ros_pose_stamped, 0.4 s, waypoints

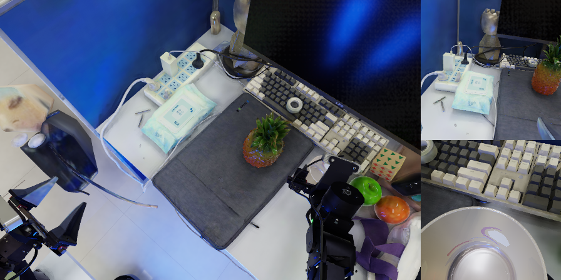R 641 -99 107, 78 24 -58, 30 -95 0, 77. L 230 301 238, 100 3 -4, 3 -99 16, 88. Camera 320 15 773, 30 23 -92, 61 -79 1
right_pose: {position: {x: 0.6406, y: -0.0992, z: 0.1075}, orientation: {x: -0.879, y: -0.134, z: -0.452, w: 0.068}}
right_gripper: {position: 0.0768}
left_pose: {position: {x: 0.2298, y: 0.3012, z: 0.2383}, orientation: {x: 0.716, y: 0.069, z: 0.693, w: 0.048}}
left_gripper: {position: 0.0878}

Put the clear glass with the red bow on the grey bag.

right_pose: {position: {x: 0.5176, y: -0.0095, z: 0.1103}, orientation: {x: -0.859, y: -0.224, z: -0.446, w: 0.115}}
right_gripper: {position: 0.0663}
left_pose: {position: {x: 0.2298, y: 0.3013, z: 0.2384}, orientation: {x: 0.716, y: 0.069, z: 0.693, w: 0.047}}
